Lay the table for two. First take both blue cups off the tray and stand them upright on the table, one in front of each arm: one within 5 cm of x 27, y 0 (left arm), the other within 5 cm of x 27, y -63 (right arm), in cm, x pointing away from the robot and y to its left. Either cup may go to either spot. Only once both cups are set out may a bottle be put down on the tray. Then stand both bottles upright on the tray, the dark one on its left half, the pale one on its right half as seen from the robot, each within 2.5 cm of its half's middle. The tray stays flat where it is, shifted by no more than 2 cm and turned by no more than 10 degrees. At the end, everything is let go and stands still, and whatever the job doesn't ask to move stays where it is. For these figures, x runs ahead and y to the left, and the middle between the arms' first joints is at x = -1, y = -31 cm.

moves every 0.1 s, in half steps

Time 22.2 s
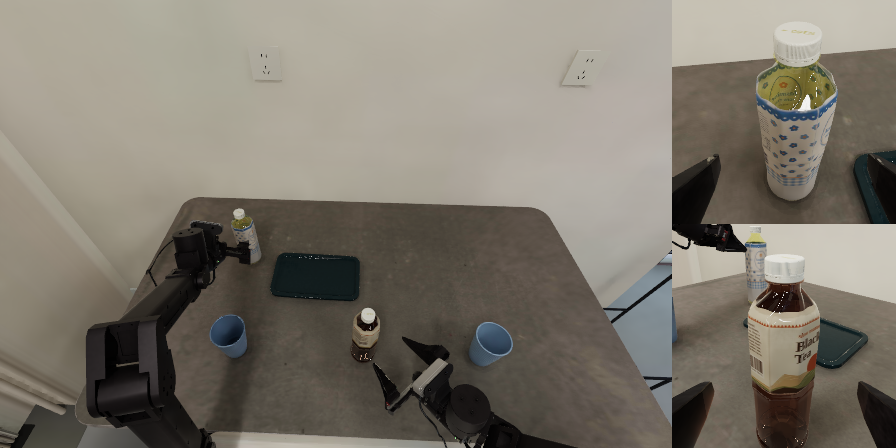C547 R530673319438516576577500563087 L431671394515546587598500482088

R481506524 L506512527
R464506540 L513522546
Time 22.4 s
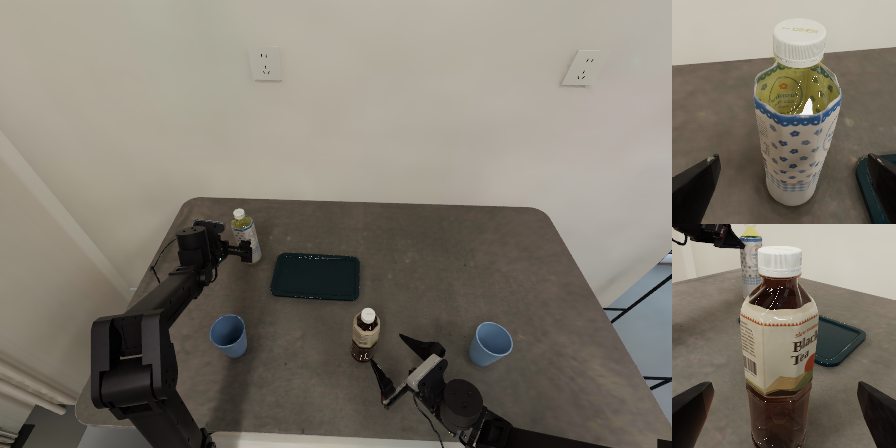C547 R529675321439517577578500562087 L431672397515547587598500483088

R453504550503496503500 L515524560
R455502545504496504500 L514522556
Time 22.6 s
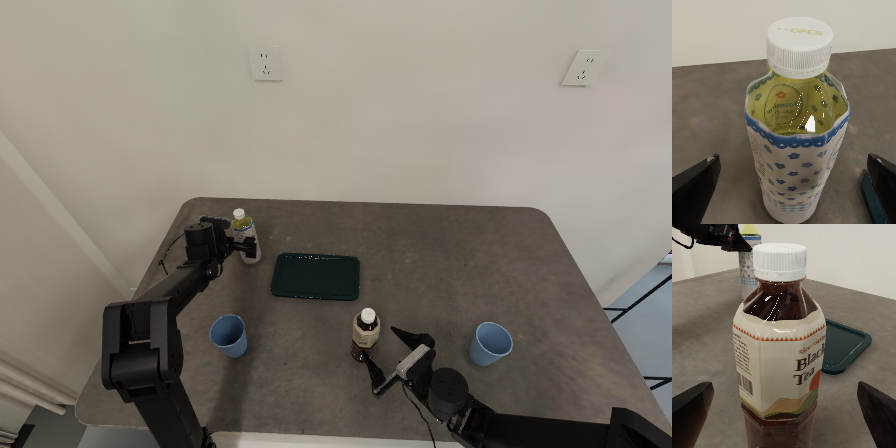C547 R524676327439517577578500562087 L433676403515547587598500482088

R464498537504496504500 L511518547
R474498528 L508512534
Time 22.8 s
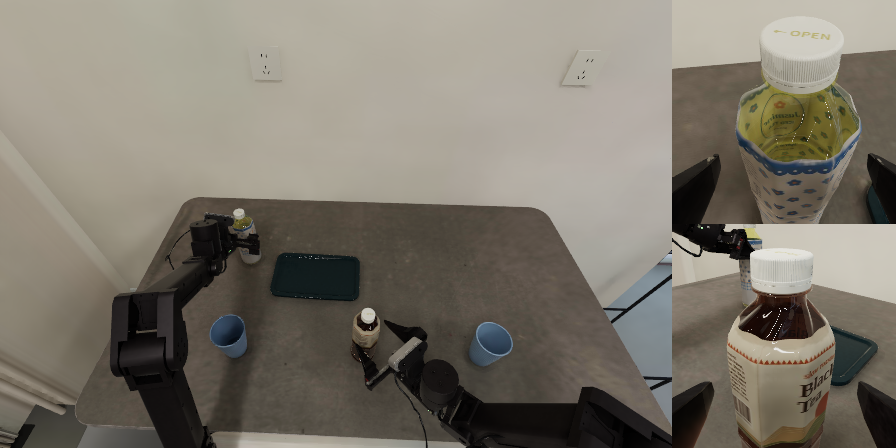C547 R521676331438516577578500562087 L434678407515547587598500483088

R480502519 L506510527
R486502511 L504506518
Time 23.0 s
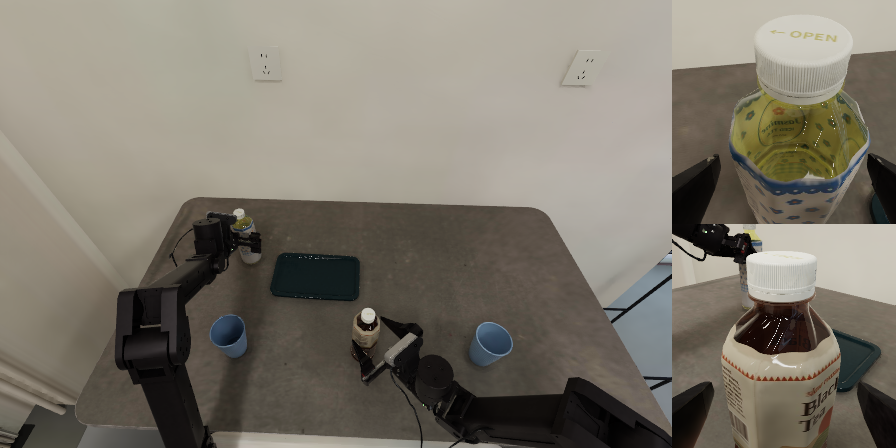C547 R519676333438516577578501563087 L434679409515547587598500483088

R488502508 L504504516
R493500504501498499460 L503502509503500500460
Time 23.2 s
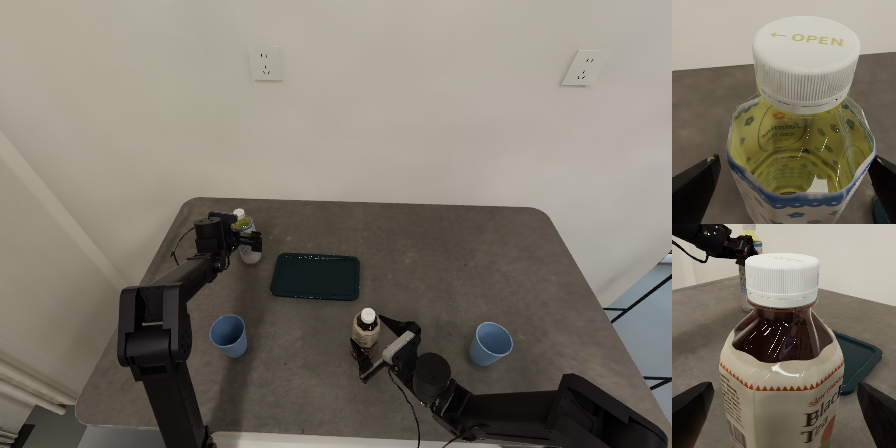C547 R518676334438515577578501563081 L434679411515547587598500483081

R496502501501498499460 L501500504503500500460
R499502499500498500460 L501500501501500501460
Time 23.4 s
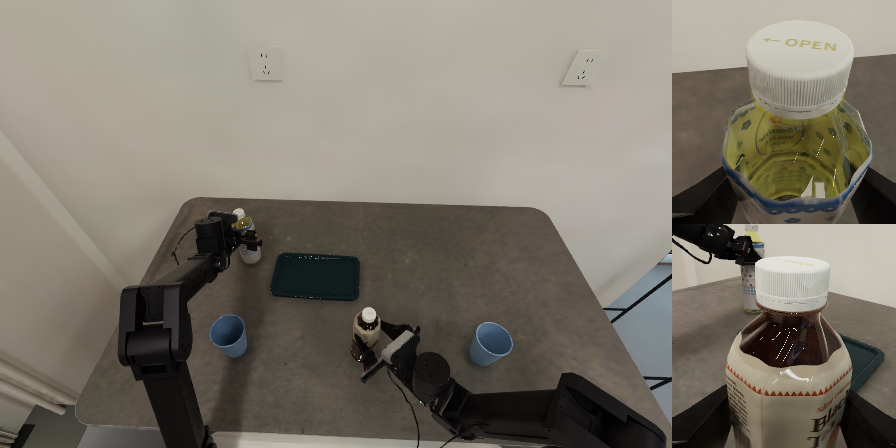C547 R518676334437515577577500563056 L435679411515546587598500483055

R499504499500500500460 L500502500500500500460
R501496499500500500460 L500494500500500500460
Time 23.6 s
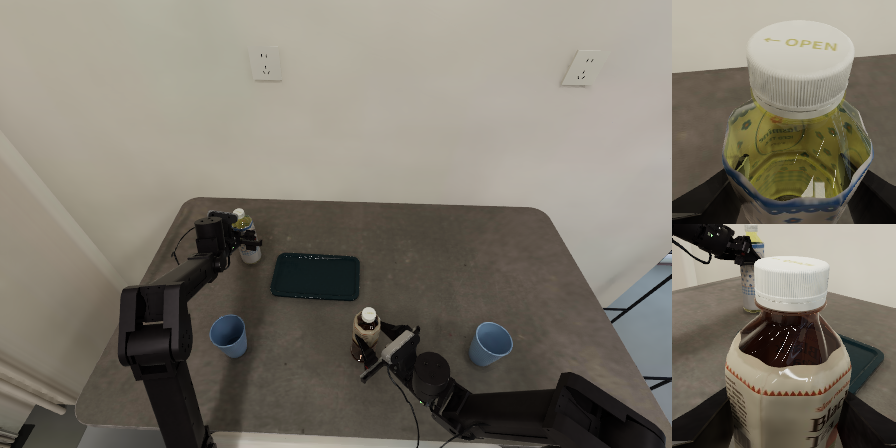C547 R518676334438515577578500563053 L435679411515546587598500483053

R500488497500498500460 L500486500500500500460
R499472499499498499460 L500470500500500500460
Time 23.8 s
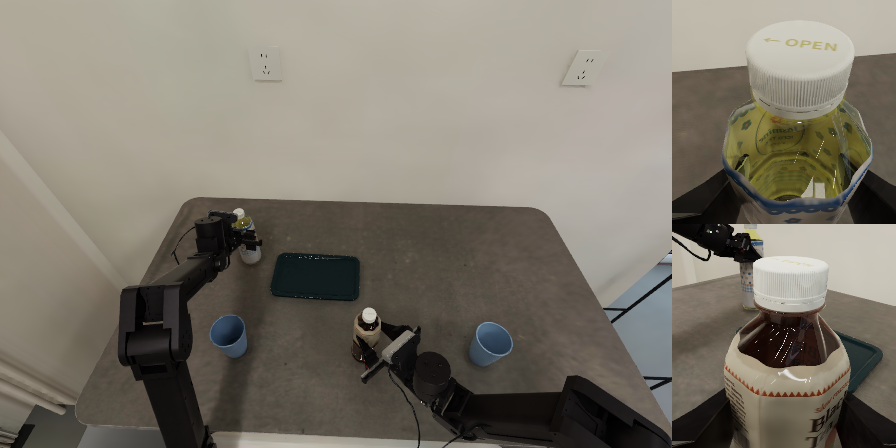C547 R519676333438517576578500563052 L435679411515547587599500483053

R497456500500500500460 L500454500
R496444501 L501440501
